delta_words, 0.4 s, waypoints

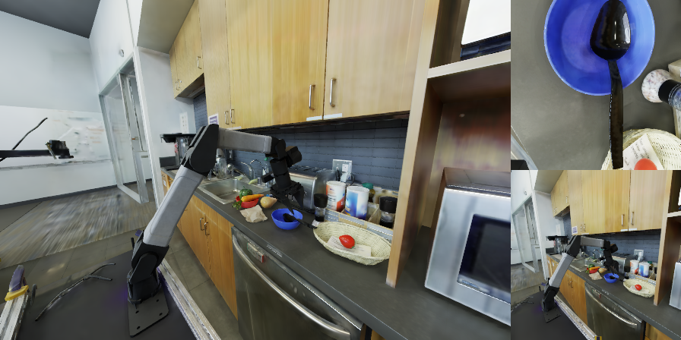R 148 261 562, 29 95 15, 87 -32 37, 43. Camera 397, -1 19 98, 100 3 0

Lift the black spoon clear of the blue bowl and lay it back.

R left 6 up 7 near 5 ccw 1 tipleft 1 close 1
